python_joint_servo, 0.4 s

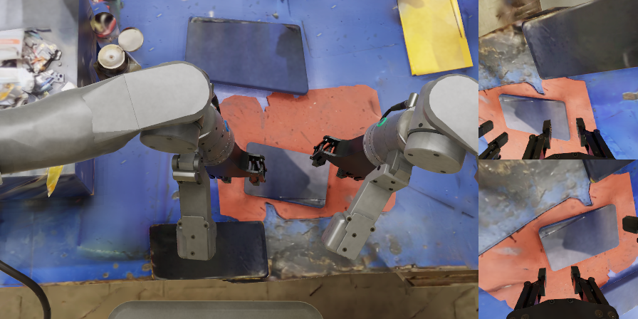R joints 38 51 -62 -101 -38 -24 62, 370 -163 44, 11 27 -96, 34 90 29, 33. L joints -69 23 98 -89 28 -26 -56, 353 -37 46, -4 -29 -96, 15 95 -29, 34. Camera 143 -7 875, 27 -3 -96, -1 -100 3
right.servo_j([0.666, 0.895, -1.081, -1.765, -0.665, -0.426, 1.075])
right.gripper.move(0.033)
left.servo_j([-1.204, 0.398, 1.708, -1.551, 0.487, -0.459, -0.978])
left.gripper.move(0.034)

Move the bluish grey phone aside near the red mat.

right.servo_j([0.705, 0.893, -1.132, -1.729, -0.660, -0.420, 1.041])
right.gripper.move(0.034)
left.servo_j([-1.195, 0.366, 1.712, -1.496, 0.500, -0.493, -0.952])
